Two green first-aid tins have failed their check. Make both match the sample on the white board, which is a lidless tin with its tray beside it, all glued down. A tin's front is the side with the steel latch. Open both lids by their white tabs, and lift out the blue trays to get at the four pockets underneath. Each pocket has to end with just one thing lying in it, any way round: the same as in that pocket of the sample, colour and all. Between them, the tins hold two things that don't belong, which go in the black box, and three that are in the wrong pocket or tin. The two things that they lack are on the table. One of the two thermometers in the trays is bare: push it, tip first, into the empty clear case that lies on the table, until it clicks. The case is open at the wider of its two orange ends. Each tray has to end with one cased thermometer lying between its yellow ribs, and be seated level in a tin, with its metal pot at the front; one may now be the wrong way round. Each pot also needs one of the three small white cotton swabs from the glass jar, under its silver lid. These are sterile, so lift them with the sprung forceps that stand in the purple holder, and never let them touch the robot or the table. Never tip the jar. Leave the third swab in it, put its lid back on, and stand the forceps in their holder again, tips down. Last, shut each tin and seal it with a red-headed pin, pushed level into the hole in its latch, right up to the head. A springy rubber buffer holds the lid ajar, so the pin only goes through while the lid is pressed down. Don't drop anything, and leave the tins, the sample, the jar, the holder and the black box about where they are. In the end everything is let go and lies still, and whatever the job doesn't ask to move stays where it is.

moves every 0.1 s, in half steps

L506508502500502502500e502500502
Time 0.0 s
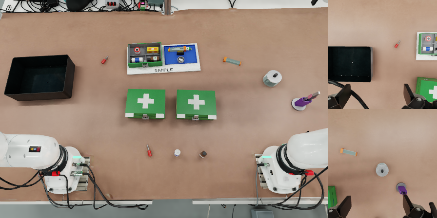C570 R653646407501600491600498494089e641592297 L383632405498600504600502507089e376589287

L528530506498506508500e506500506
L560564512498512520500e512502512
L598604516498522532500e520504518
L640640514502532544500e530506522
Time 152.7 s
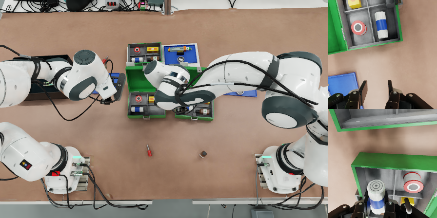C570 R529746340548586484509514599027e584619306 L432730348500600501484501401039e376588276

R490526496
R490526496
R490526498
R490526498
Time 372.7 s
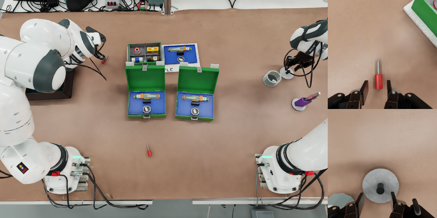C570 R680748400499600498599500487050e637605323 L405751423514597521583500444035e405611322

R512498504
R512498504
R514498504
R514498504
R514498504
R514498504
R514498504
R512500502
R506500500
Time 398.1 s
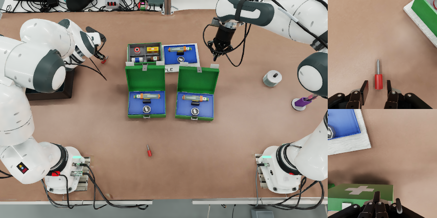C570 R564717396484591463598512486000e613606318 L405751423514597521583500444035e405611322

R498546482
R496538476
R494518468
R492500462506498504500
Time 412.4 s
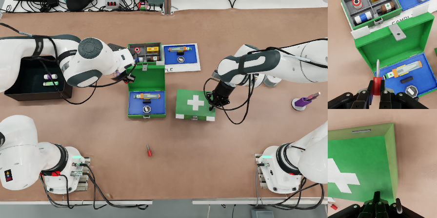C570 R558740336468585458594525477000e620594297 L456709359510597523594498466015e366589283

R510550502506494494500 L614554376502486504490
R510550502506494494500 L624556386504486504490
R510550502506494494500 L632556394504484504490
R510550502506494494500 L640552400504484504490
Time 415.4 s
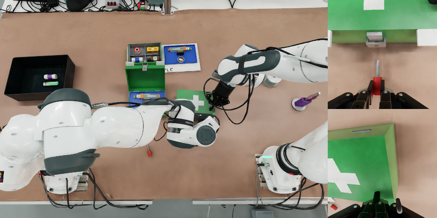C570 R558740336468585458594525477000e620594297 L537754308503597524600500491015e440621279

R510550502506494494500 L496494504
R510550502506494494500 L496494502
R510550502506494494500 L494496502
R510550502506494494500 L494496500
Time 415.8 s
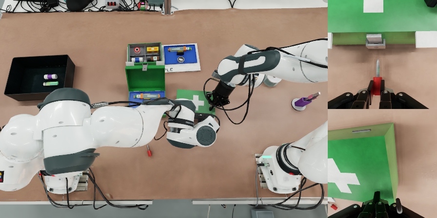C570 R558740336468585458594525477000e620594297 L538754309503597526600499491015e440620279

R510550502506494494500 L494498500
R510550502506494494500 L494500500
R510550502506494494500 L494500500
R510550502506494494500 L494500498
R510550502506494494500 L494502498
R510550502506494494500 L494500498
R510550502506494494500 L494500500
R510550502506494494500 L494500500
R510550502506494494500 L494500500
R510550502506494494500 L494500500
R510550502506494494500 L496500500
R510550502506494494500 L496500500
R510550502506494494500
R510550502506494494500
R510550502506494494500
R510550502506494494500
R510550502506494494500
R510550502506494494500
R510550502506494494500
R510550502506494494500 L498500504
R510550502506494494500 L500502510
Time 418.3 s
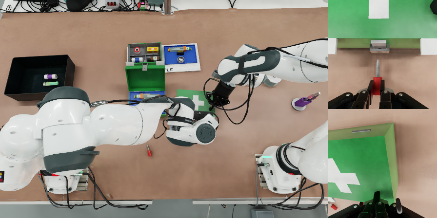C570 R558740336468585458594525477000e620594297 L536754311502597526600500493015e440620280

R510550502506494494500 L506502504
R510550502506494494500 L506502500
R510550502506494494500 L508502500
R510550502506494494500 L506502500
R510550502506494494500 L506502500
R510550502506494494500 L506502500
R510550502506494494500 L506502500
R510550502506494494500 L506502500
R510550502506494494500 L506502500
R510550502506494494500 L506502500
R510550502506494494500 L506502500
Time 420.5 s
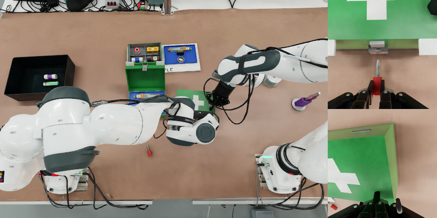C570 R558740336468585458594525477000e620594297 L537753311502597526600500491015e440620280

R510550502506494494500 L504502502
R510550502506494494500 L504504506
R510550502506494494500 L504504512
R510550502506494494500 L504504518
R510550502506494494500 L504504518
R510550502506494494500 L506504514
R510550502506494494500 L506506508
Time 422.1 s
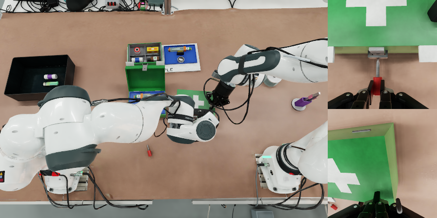C570 R558740336468585458594525477000e620594297 L537754314502597526600500491015e440621281

R510550502506494494500
R510550502506494494500
R510550502506494494500
R510550502506494494500
R510550502506494494500
R510550502506494494500 L498498502
R510550502506494494500 L498498506
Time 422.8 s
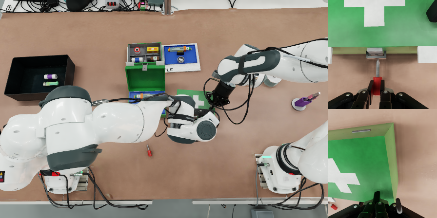C570 R558740336468585458594525477000e620594297 L538754314502597526600500491015e440621281

R510550502506494494500 L498498510
R510550502506494494500 L498498512
R510550502506494494500 L500498512
R510550502506494494500 L500498514
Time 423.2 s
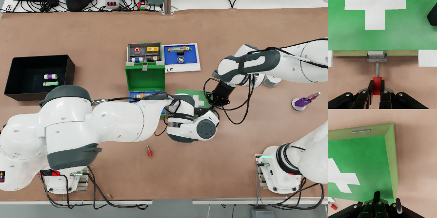C570 R558740336468585458594525477000e620594297 L538754315502596526600500491015e440621282

R510550502506494494500 L500500518
R510550502506494494500 L500500524
R510550502506494494500 L502500528
R510550502506494494500 L502500530
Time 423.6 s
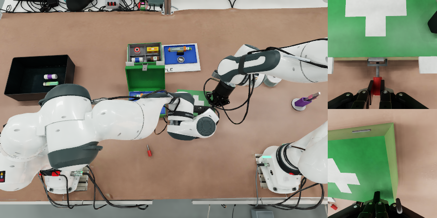C570 R558740336468585458594525477000e620594297 L538754318502596526600500491015e440621283

R510550502506494494500 L502502520
R510550502506494494500 L502502514
R510550502506494494500 L502502512
R510550502506494494500 L502502508
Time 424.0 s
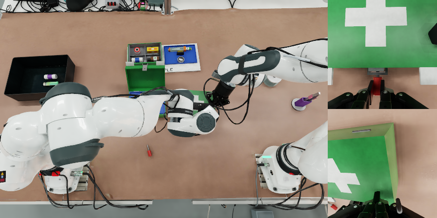C570 R558740336468585458594525477000e620594297 L538754321503596526600500491015e441622284

R510550502506494494500 L502502510
R510550502506494494500 L502502512
R510550502506494494500 L502502514
R510550502506494494500 L502502516
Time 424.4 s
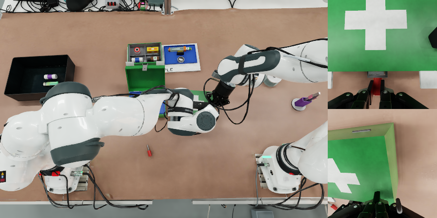C570 R558740336467585458594525477000e620594297 L538754322503597526600500491015e441622284

R510550502506494494500 L502502522
R510550502506494494500 L502502526
R510550502506494494500 L504502532
R510550502506494494500 L504502536
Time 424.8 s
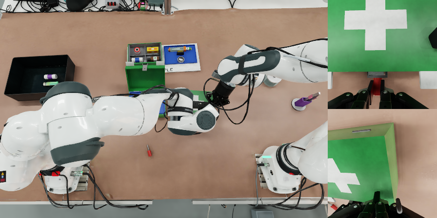C570 R558740336467585458594525477000e620594297 L538754322503597525600500491015e441622285

R510550502506494494500 L504502540
R510550502506494494500 L504502546
R510550500506494494500 L500500500500500500490
R510550500506494494500 L500500500
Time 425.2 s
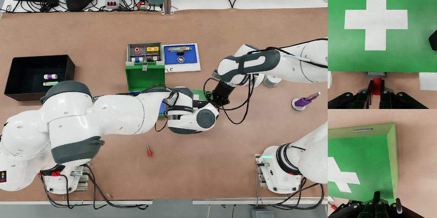C570 R558740336467585458594525477000e620594297 L538754323503597525600500491015e441622285

R510550498506494494500
R510550498506494494500
R510550498506494494500 L500500500500500500521
R510550498506494494500 L500500500500500500521
R510550498506494494500 L500500498500500500521
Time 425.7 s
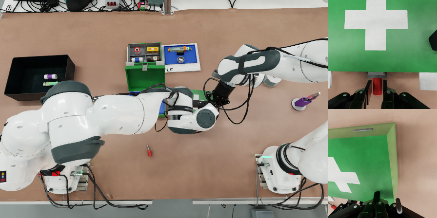C570 R558740336467585458594525477000e620594297 L538754323503597525600500491029e441622285

R510550498506494494500 L500500498500500500512
R510550498506494494500
R510550498506494494500
R510550498506494494500
R510550498506494494500
R510550498506494494500
R510550498506494494500
R510550498506494494536 L500484494
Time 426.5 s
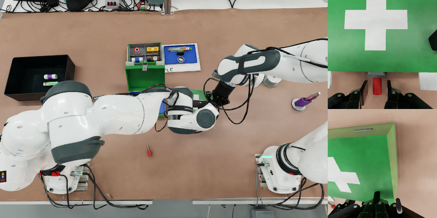C570 R558740336467585458594525477000e620594297 L538754323503597525600500491036e441622285

R510550498506494494536 L498468490
R510550498506494494535 L498448486
R520554496506494492523 L492432482
R526556496506494492510 L484406482
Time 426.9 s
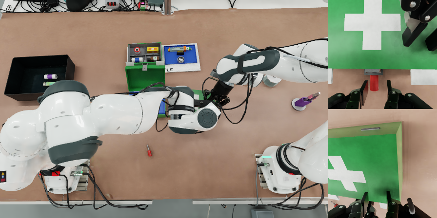C570 R555739337466585459594526477035e620594297 L540749322504597525600498490036e439620285

R530558496504494492500 L478388482
R530558496504494492500 L452386524492498502500
R530558496504494492500 L426390564484496502500
R530544496504494492500 L400408604476496500500
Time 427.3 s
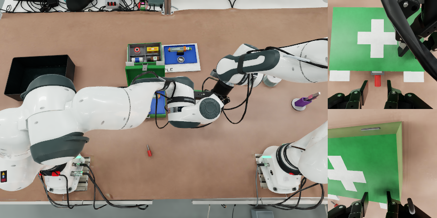C570 R555739337466585459594526477035e620594297 L538733327504597522600498491036e432613286

R530530496504494492500 L384422626472494500500
R530516496504494492500 L376432626472494500500
R530502496504494492500 L376436614472494498500
R528472494506494492500 L380436600472496498500
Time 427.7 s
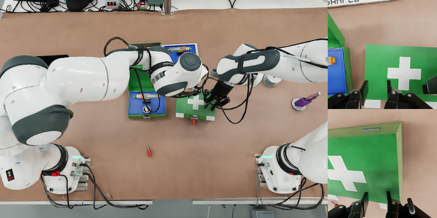C570 R555739337466585459594526477035e620594297 L524724348504599511600496494036e423607295

R528444494506492492500 L382434590470496498500
R476442474518488488500 L380432588470496496500
R426446454532484486500 L382432588470496496500
R380468432546478482500 L382430588472496496500
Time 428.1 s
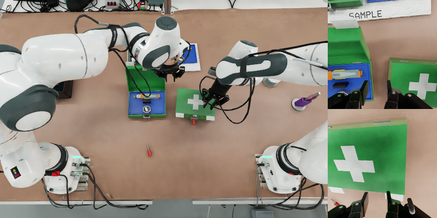C570 R550732335473589463596522482035e623592291 L504714368506600496600494497036e413603302

R352490420554476480500 L382430590472494494500
R348506414558474482500 L380442590472494494500
R348514418558474484500 L376454590470494494500
R372518438550478490500 L372470588470494494500
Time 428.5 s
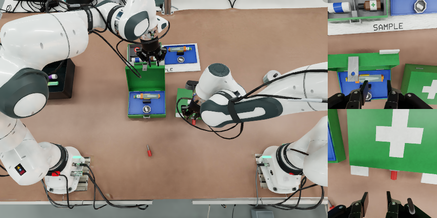C570 R531730321485598484599515497035e620591285 L487707382508598484600492501036e407602306

R390522454540482494500 L370482588470494494500
R404526466532484498500 L370500586472496492500
R410526470530484498500 L370512586472496492500
R410528464528484498500 L396540568476496494500
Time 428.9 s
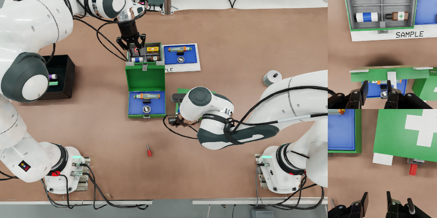C570 R517732312490599504599510506035e612594284 L462705397512595470599489505036e402604315

R408528454528484500500 L422560552480496494500
R408530450528484500500 L464556528486498496500e498536550
R408530448528484500500 L494544508490500498500
R392536428536480500500 L512522498494500498500
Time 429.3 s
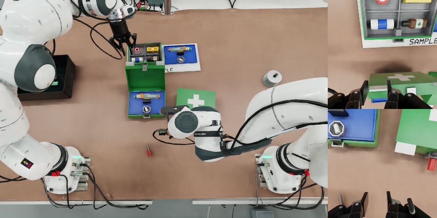C570 R506734303490598517599508513035e604597283 L453714402514592464599488507036e401609323

R376542408544478498500 L514508496
R366548388550476498500 L510500498
R358552374552474498500 L504498500
R378564402542478500500
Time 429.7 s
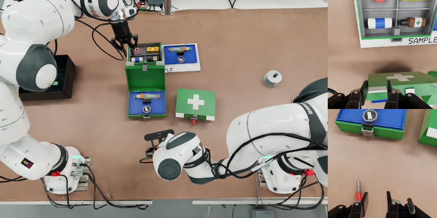C570 R491738286488592538597503524035e591604275 L454715402514592463599488506036e401610323

R398574434534482500500
R430570478520488502500
R452560506512492502500
R468542516508492502500
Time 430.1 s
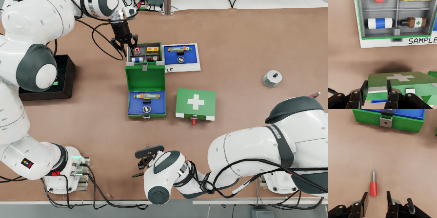C570 R483747279487588546596500527035e581613269 L454715402514592463599488506036e401610323

R476526512506492502500
R480516500504492502500
R480512494502492502500
R482512492502492502500
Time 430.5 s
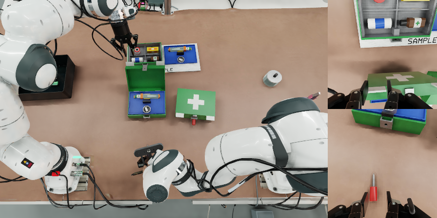C570 R482749282488587547596499527035e579614269 L454714402515592463599487507036e401610323

R484514492502492502500
R484514492502492502500
R484514494502492502500
R484514494502492502500
R484514494502492502500
R484514494502492502500
R484514494502492502500
R486514492500492502500
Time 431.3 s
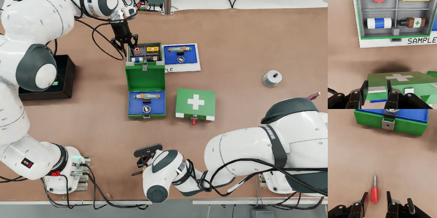C570 R481749282487587548596499528035e579615269 L455715402515592463599487507036e401610323

R488512490
R494508492
R496504494
R496500494
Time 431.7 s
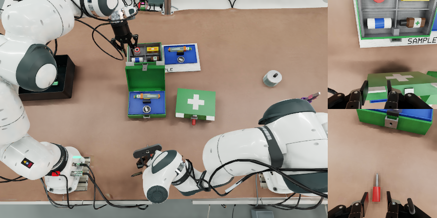C570 R480751281486587548595499530035e578616269 L455715402515592463599487507036e401610324

R496500494
R498500494
R498500494
R498500494
R498500494
R498500494
R498500494
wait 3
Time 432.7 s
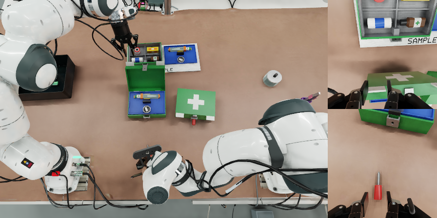C570 R480750280485587547595500531035e578616269 L455714402515592463599487507036e401610324

hold
hold
hold
hold
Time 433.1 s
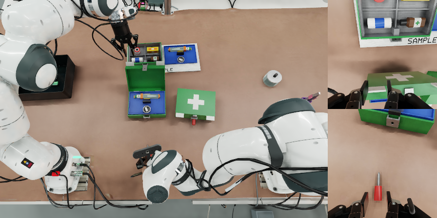C570 R480751281485587547595500530035e578616269 L455714402515592463599487507036e401610324

hold
hold
L500512496500500500464
L500524492500500500464
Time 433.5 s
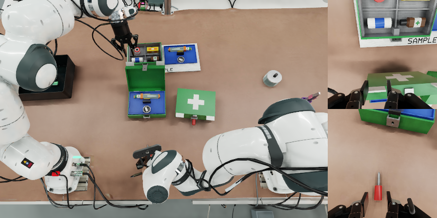C570 R480751281485587547595500530035e578616269 L454715402515592463599487507027e401610324

L500534488500500500464
L502542486500500500481
L502546482
L502548480
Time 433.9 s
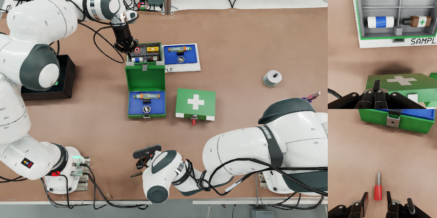C570 R480751281485587547595500530035e578616269 L455719401514591462599488508000e402612325

L500534470
L500518460
L500496452
L500478444
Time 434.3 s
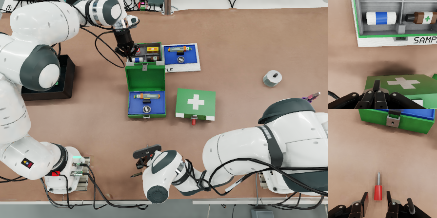C570 R480751281485587547595500530035e578616269 L455724397514591461599488508000e402611324

L498462434506502498500
L496454426506500498500
L494454410506500498500
L494454396
